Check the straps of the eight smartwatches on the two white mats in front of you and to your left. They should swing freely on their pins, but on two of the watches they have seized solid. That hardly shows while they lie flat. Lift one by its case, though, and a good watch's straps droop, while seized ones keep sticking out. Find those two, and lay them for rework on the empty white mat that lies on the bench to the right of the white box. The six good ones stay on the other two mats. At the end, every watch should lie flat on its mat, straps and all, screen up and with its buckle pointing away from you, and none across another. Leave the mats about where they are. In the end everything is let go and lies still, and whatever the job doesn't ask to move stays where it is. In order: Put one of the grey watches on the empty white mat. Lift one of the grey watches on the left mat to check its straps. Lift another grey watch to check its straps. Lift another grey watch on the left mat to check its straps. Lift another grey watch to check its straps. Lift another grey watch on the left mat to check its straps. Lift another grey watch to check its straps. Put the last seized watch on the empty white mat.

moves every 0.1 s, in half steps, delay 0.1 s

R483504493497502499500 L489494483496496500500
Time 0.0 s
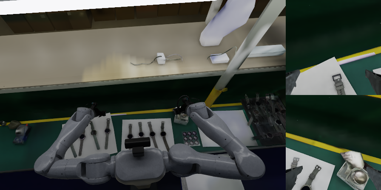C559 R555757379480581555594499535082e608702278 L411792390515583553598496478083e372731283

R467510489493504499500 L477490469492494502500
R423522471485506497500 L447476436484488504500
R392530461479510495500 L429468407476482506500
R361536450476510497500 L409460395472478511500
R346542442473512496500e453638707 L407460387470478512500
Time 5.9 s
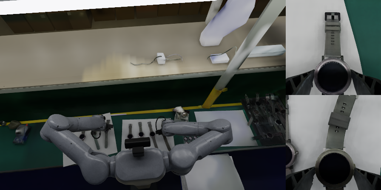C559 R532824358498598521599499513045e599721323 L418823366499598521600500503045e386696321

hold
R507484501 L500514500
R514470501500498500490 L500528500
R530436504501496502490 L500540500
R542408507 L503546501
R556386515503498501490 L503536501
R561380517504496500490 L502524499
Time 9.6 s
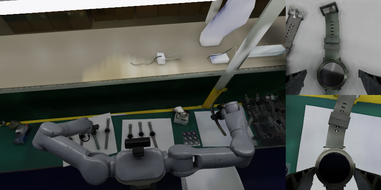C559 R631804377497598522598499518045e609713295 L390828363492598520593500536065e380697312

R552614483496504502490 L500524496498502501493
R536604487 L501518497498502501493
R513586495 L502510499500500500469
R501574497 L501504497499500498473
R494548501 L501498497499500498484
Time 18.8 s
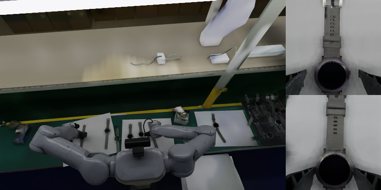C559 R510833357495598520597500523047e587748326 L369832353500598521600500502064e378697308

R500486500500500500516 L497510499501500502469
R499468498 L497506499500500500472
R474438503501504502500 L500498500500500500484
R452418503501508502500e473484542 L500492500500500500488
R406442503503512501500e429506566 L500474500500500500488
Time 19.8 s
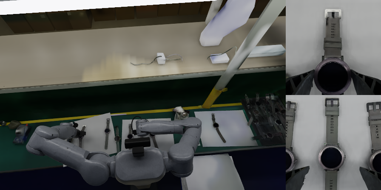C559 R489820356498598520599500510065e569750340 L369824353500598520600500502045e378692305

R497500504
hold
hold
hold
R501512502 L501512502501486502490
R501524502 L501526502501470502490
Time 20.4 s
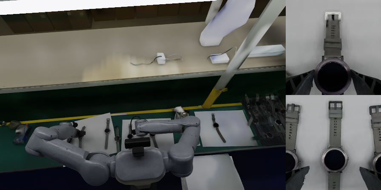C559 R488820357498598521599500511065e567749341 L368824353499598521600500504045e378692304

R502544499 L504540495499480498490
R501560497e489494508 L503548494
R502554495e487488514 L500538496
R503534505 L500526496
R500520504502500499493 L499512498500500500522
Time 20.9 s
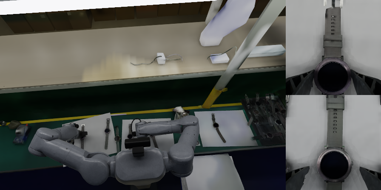C559 R488831357498598520599500510065e566749342 L369832353497598521599500515045e376698305

R500514500500500500493 L499506498500500500522
R498508496498500501469 L499484498500500500516
R499504498500500500473e495484512 L499466498
R499500498500500500484e495478516 L471438493500492500500
R500494500500498500488 L444418485500482500500
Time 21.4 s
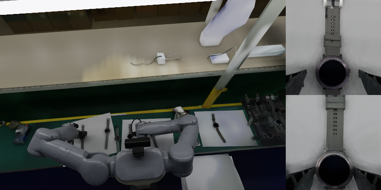C559 R488833357498598521600500510045e565748343 L368828353497598520599500516065e376697303

R501474497500498500488 L409444479503470501500
R499456498500500500488 L385480473503464501500e484510454
R499452503 L404500470498472501500e484524466
R498456505e503460519 L437502480500480500500
R499474503e500468516 L471500493503490501500
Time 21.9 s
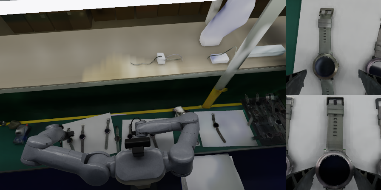C559 R488826356498598520600500510045e565744345 L347820347492598519593500538065e374694294

R499486507 L488500495
hold
hold
hold
R500512500 L500512500
R500526500 L500524500
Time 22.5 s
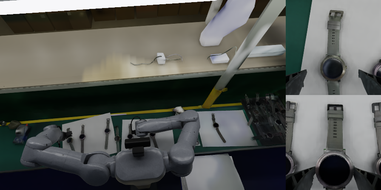C559 R488824357498598521599500510045e565741347 L345820346491598520591500541065e373695293

R500542500 L501546497
R501548497e486506503 L500560496
R503536496e487500505 L501552493
R502520499 L498538492
R499510503500500500522 L498524496497500499493
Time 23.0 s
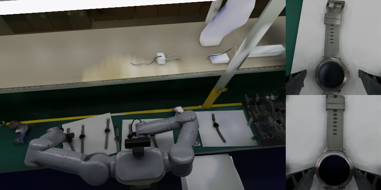C559 R488833357498598520599500510045e563742347 L345830347491598520591500541065e372703294

R498506501500500500522 L498518496497500499493
R500486500500500500516 L499510498498500501469
R500468500 L499504498500500500472
R476438497e485466519 L500498500500502500484
R454418495501504502500e462458530 L500494500500502500488
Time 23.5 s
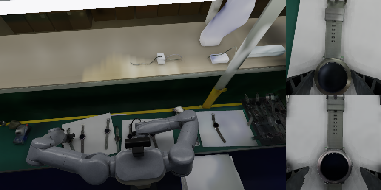C559 R487829356499598520600499510065e561741348 L345833346492598519591500541045e372705295

R411440491504506503500 L500474500500500500488
R385474485503508501500 L502458499500500500488
R403496477 L499452503
R432500480499502503500e425484513 L500456504
R469502489e460478510 L498472505
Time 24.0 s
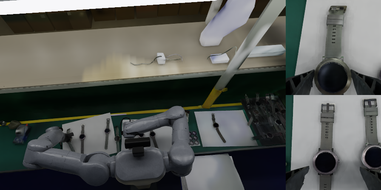C559 R468820353499598520600500503065e545738353 L345826346491598519592500540045e372700292

R489496506 L499488503
R499498503 Le498504492
R501500502 Le498504492
hold
hold
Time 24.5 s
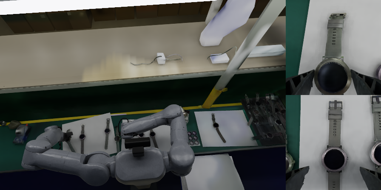C559 R466820352499598521600500503065e541736354 L345823346491598519592500540045e372699291

hold
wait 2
R499512503 L502508499500520500490
R499524503 L502514499500542500490
R499546498 L496522497500542500490
R498562496e480510497 L494526497498534501490
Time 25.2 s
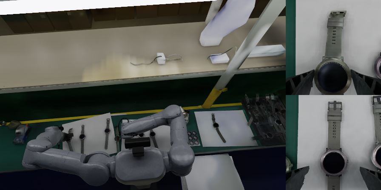C559 R466823354499598521600500503065e540737354 L346825347496598521598500522045e372700292

R500554496e479504500 L496534497498518501490
R502536499 L498538496
R497520499500500500492 L498530496
R498516496499500498492 L496522493
R498508496500498500469 L498512496500500500522
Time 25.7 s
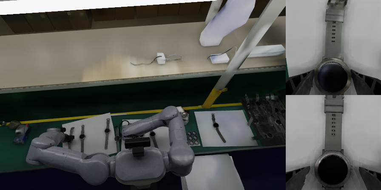C559 R466833353500598521600500503061e538739353 L346832347498598521599500510045e372705296

R498506496500498500473 L499506498500500500522
R498498496498500501484 L498486501500500500516
R500494496498500501487 L497470499
R500476496498500501487e499474510 L504436503
R499458498500500500487e499462512 L511412503
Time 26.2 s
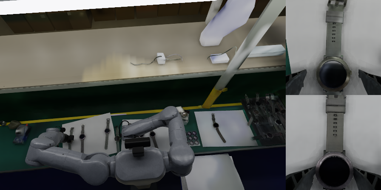C559 R466833353500598520600500503045e537738354 L346829346498598520599500510066e373702294

R496450505 L529392512503500501508e517412468
R496454500 L545384512503502501508e529400478
R497472499 L554392512503504501511
R498490501 L549402507502504504508
Re495484503 L538430502501502502507
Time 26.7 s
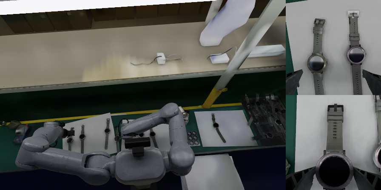C559 R466824353500598521600499503045e538732356 L356804347499598521600499509077e378682289

Re493482504 L523454501
R498496501 L509480500
L502494499
hold
hold
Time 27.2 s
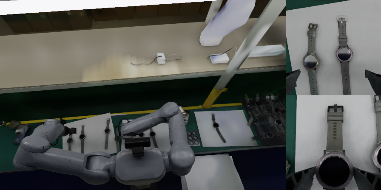C559 R466824353500598521600500503045e537730356 L360796348499598521600500508082e382674287

hold
hold
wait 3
R500514500
R500528500
R501542502
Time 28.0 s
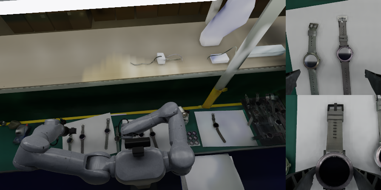C559 R466825353499598521600500503045e536731356 L360796347498598521600500509082e382674287

R502546499
R502536499
R501524497
R500512500500500500521
R500508500500500500521
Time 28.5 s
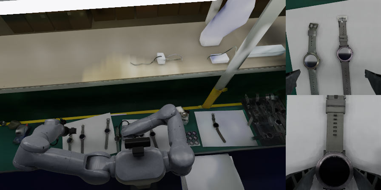C559 R466833353500598521600500503047e535734355 L360796347498598521600500509082e382674287

R501484502500500500516
R501464502
R469434501500498500500
R438418499
R394444494502492504500
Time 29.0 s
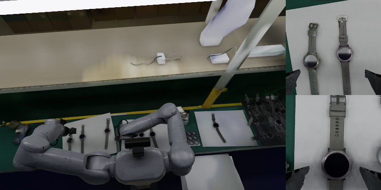C559 R463825352501598520600499503065e533732355 L360796347498598521600500509082e382674287

R370480491502490504500
R397500485500494500500
R429500486
R467502493
R486500496
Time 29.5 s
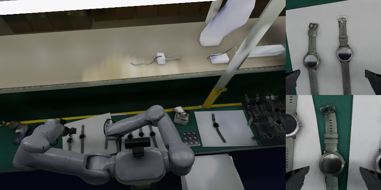C559 R441820351499598521600500508065e515731352 L360796347498598521600500509082e382674287

hold
hold
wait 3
R502512499
R503524496
R504546495
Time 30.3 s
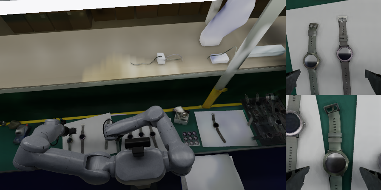C559 R440821350499598521600500508065e514733351 L360796347498598521600500509082e382674287

R503562494
R503554494
R503540496
R500524500500498500493
R503518501500498500493
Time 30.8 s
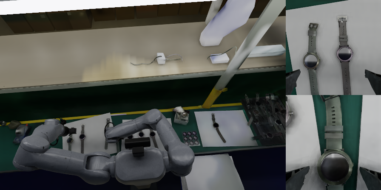C559 R440832349499598520600500508064e513738349 L360796347498598521600500509082e382674287

R500508500500500500469e504514495
R501504502502500499473e504512495
R500498500500500500484
R501494502500500500487
R501476502500500500487
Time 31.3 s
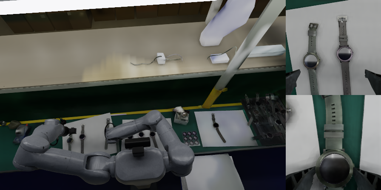C559 R440833349499598521600499508045e513740348 L360796347498598521600500509082e382674287

R501458502501500502487
R499452507
R501454506
R501472506
R500490504
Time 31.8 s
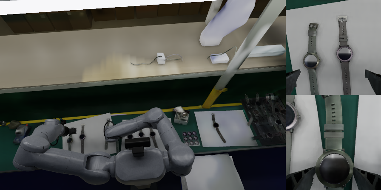C559 R440825349498598520600500509045e515736350 L360796347498598521600500509082e382674287

R502498504
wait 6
R516496500
R531492503
R568480508500502500490
R598470513500504500490
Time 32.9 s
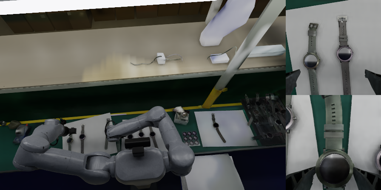C559 R445823349498598520600500509045e520734352 L360796347498598521600500509082e382674287

R620462517502506499490
R630458518e621446521
R635458518500504500490e627440508
R637456521
R638456519502506499490
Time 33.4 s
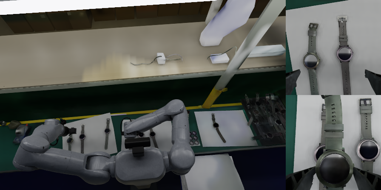C559 R474813351499598520600500506045e547723356 L360796347498598521600500509082e382674287

R637458517502508499490
R637458517500506500490
R636458520500506500490
R638456519503508501490
R637456517503508501490
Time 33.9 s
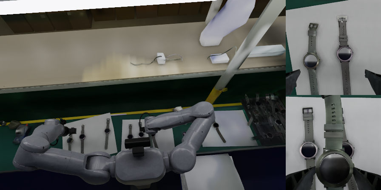C559 R507803355500598520600499503045e581712343 L360796347498598521600500509082e382674287

R636456515501510502490
R634456516501510502490
R636460520503510501490
R637464521503510501490
R638476523501510502490
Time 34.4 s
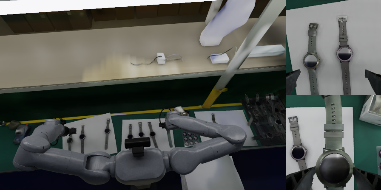C559 R540793358501598520600499501045e606712308 L360796347498598521600500509082e382674287

R640484531504510503490
R641492533502508504490
R641498533501506502490
R642500535502506499490
R641500533
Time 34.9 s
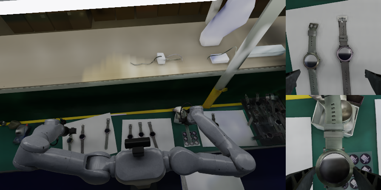C559 R574790365500598521600500499045e610719283 L360796347498598521600500509082e382674287

R639520525
R646544518493500499490e502426524
R650582512492500498490e500456538
R642612505490502499490e502488549
R607634492490502499490
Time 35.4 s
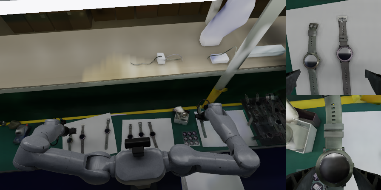C559 R604796374500597524600501498045e610710284 L360796347498598521600500509082e382674287

R576632493493500499490
R546618493
R533604494
R512586496
R503574494
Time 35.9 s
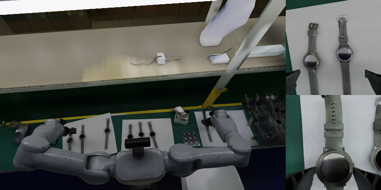C559 R619824374500598522600500497045e609716296 L360796347498598521600500509082e382674287

R497550495
R496532493
R498514496500500500521
R500508496500500500521
R500490496497500499516
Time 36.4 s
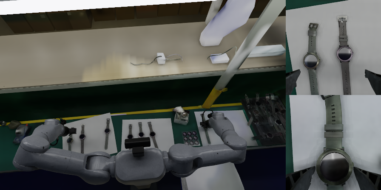C559 R619832374500598522600500497056e608719300 L360796347498598521600500509082e382674287

R500476496
R503438501
R508410498
R517386498504498498508
R521376493504494500508
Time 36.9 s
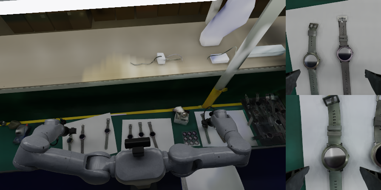C559 R619819372500598519600500498066e609715294 L360796347498598521600500509082e382674287

R527380490503492501512
R528388489502494499508
R521422493502496499507
R513450495
R507478496e498482496
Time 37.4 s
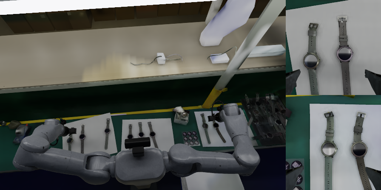C559 R624794370499598521600500504080e610708284 L360796347498598521600500509082e382674287

R502492499e498486501
R502506492
R501506493
R501504497
R501502497
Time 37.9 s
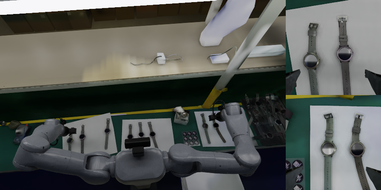C559 R624792370499598521600500504081e609706284 L360796347498598521600500509082e382674287

hold
hold
hold
hold
hold
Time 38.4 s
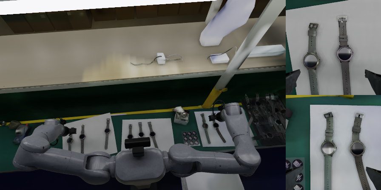C559 R624792370499598521600500504081e609706284 L360796347498598521600500509082e382674287

hold
hold
hold
hold
hold
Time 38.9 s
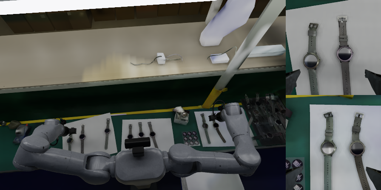C559 R625792370499598521600500504081e609706284 L360796347498598521600500509082e382674287

done
